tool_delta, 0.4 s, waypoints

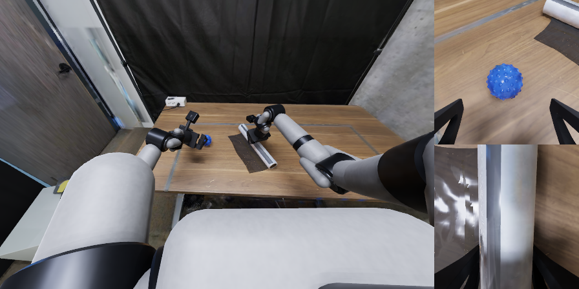R 193 533 537, -12 94 31, 93 0 36, 45. L -92 452 488, 43 61 67, 84 0 -55, 89. Base. Camera 555, 0 72 69, 100 0 0

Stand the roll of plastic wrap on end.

R503500491500502500493 L500500500500500500501 B500500500
